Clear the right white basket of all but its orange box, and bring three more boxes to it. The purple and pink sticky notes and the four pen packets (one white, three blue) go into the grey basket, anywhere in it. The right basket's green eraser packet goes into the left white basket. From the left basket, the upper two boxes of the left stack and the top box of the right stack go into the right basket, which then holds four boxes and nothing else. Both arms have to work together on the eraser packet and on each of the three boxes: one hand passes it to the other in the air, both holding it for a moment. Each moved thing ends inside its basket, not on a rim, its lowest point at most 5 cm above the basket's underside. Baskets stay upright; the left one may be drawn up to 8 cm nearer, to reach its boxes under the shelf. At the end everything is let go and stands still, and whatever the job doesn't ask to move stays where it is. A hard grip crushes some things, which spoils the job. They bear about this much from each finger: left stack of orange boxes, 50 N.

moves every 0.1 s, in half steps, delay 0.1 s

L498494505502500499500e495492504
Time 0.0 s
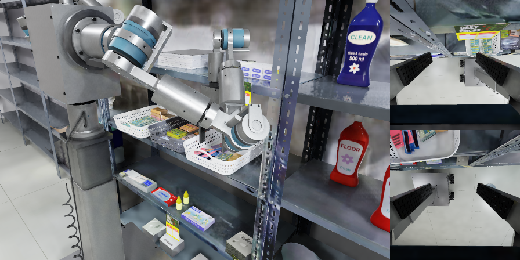C522 R516605456500600501570500428093e528571405 L363547612523594525569502428093e403505595

L487480521505498496500e484474518
L475458543513498490500e465446534
L463438561519500483500e442420548
L446424573522500480500e419400556
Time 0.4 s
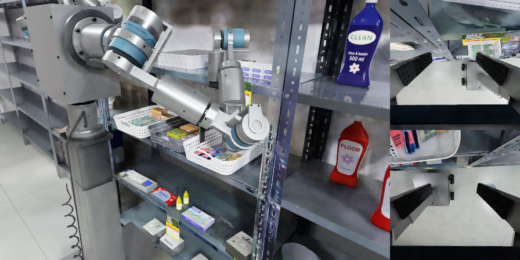C522 R516605456500600501570500428093e528571405 L360541619528591532569504428093e398497599

L429414578527498476500e395386555
L413410576531498470500e369382549
L400414572534500466500e345384539
L392424567535502466500e329398527
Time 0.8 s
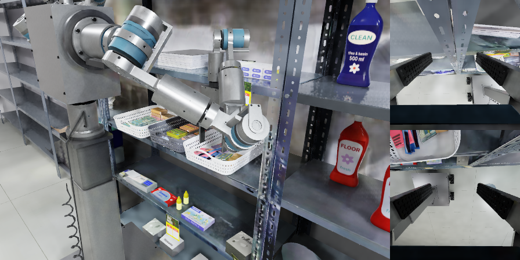C522 R516605456500600501570500428093e528571405 L344522635544575550570507429093e375475609

L389440560536502463500e316420517
L391456555538502460500e311444506
L398474552539502460500e315470498
L412488548538504462500e326496495
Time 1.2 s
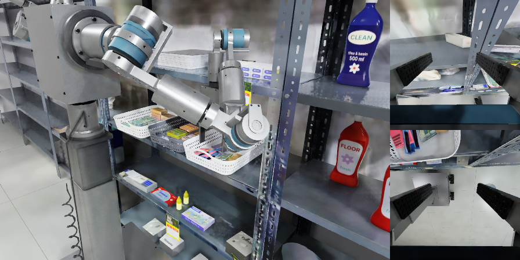C522 R516605456500600501570500428093e528571405 L321510648561545565570508429093e338460613

L429500543536504463500e347518493
L445506539535502466500e370532494
L461510536531502470500e396540496
L476512530524502475500e423538498
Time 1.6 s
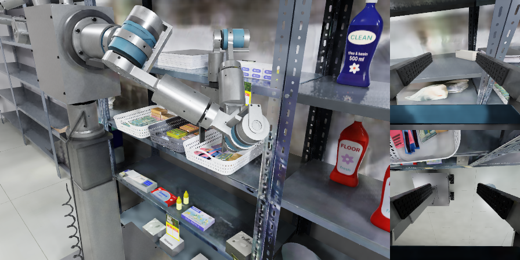C522 R516605456500600501570500428093e528571405 L307509657569510571571511430093e308463611

L486510523517500480500e447532498
L493506514511500489500e472520501
L500504504e489508500
hold
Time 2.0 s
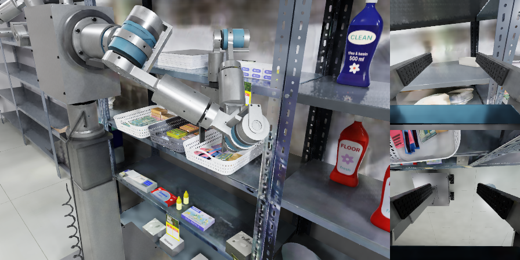C522 R516605456500600501570500428093e528571405 L304510661570493571572511431093e297468611

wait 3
L500502500e500500500
L498504505498498501500e503502503
L495508509497496503500e508506509
L493512514499494507500e513510514
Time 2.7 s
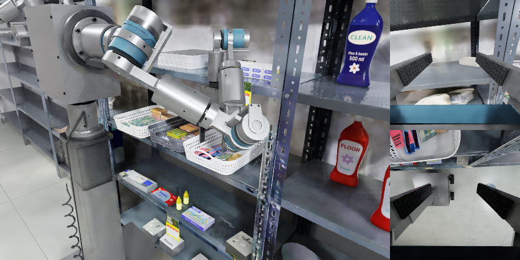C522 R516605456500600501570500428093e528571405 L304511661569494572572511431093e298469612

L490514517499494509500e516512517
L485518521498492510500e519516520
L482522525497490512500e523520523
L480524526497490514500e526524526
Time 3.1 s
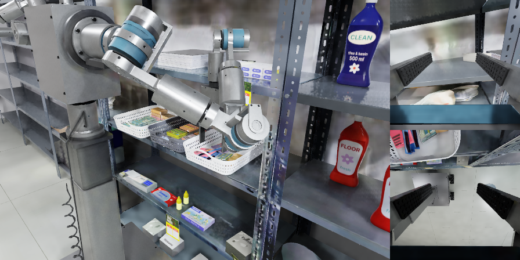C522 R516605456500600501570500428093e528571405 L301514665566499576575515435093e302471615

L479526526498488516500e528528530
L475528528499486518500e530534531
L471530530499486522500e533540532
L469530528498488525500e533544532
